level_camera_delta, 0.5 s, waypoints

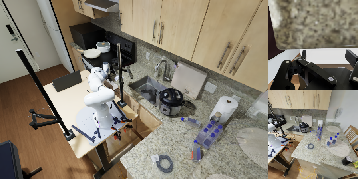R -372 1233 1614, 0 97 23, 58 19 -79, 88. Camera 1353, 0 66 75, 100 0 0

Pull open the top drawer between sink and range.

R481503489497500502500
